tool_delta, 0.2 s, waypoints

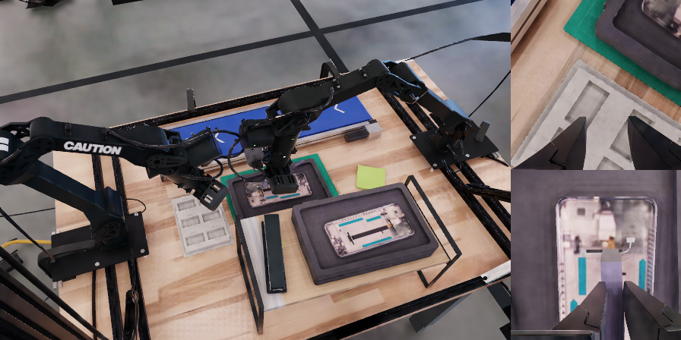R 36 818 584, -19 98 -4, -24 -1 97, 9. L -128 799 544, 26 92 30, 77 0 -64, 23. Camera 894, 0 80 60, 100 0 0

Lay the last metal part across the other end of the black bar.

R498500508500500501491 L500500500501499499501
